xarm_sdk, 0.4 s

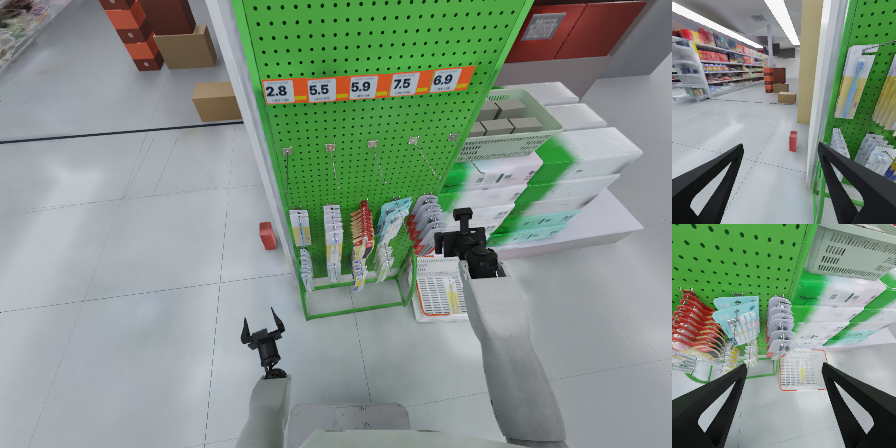R 605 -298 943, 80 -9 -60, 2 -98 18, 89. L 426 318 698, 92 38 0, 38 -92 -2, 89. Base. Camera 161 60 1646, 56 0 -83, 0 -100 0
right.set_servo_cartesian([604.8, -298.2, 943.0, 163.7, -51.4, 13.8])
right.set_gripper_position(845)
left.set_servo_cartesian([426.1, 318.2, 698.0, -81.9, -88.8, -75.6])
left.set_gripper_position(841)
base.move(0.0, 0.0, 0.0)

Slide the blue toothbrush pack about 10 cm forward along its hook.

right.set_servo_cartesian([604.8, -298.4, 943.1, 163.7, -51.5, 13.8])
right.set_gripper_position(842)
left.set_servo_cartesian([426.2, 318.2, 698.2, -87.4, -88.7, -70.1])
base.move(20.1, 4.0, -2.3)
